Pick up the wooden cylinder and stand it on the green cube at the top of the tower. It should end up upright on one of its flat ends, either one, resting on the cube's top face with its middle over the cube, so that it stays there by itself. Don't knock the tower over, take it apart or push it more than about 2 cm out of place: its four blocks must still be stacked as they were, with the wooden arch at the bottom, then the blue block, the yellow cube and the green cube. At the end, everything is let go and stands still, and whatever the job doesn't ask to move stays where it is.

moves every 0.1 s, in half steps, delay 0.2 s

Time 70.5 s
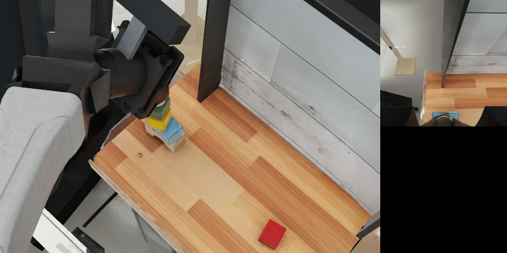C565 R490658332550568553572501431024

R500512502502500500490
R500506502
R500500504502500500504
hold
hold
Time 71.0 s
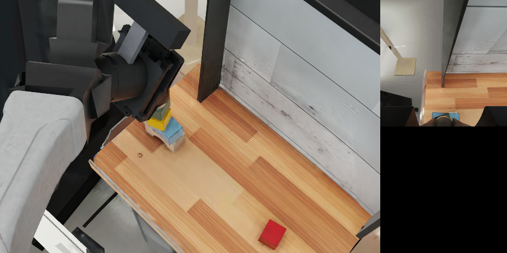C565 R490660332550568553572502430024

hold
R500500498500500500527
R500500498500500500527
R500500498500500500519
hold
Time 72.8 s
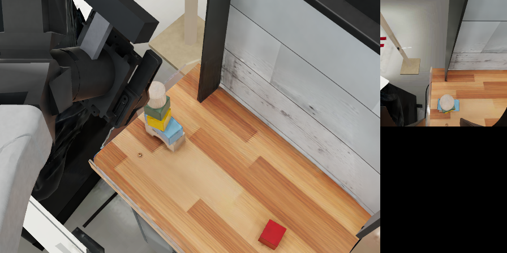C565 R482648327549567555573503431052

R503480492
R503480494
R502482498
R502488498
hold
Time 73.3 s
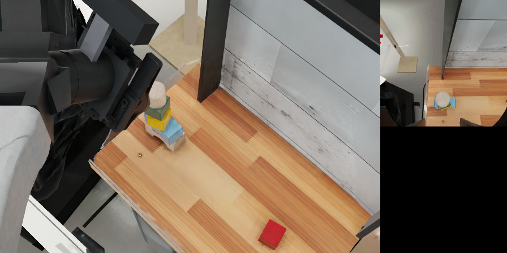C565 R483647325550568554572501431052

hold
hold
hold
hold
hold
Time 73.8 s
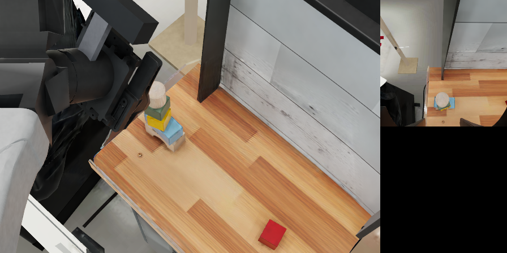C565 R483646325550568554572501431052

hold
hold
hold
hold
hold
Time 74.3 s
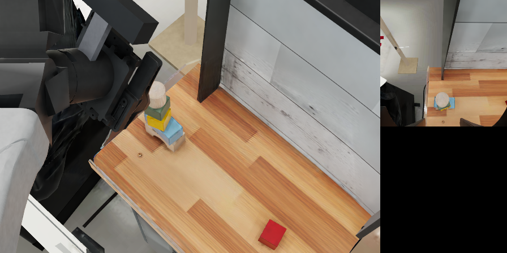C565 R483646325550568554572501431052

hold
hold
hold
hold
hold
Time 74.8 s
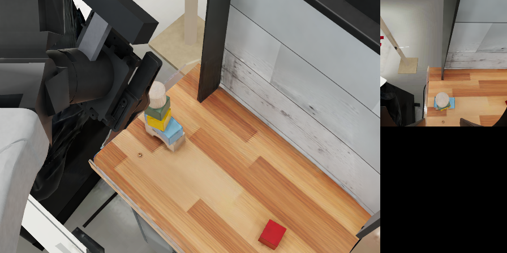C565 R483646325550568554572501431052

done
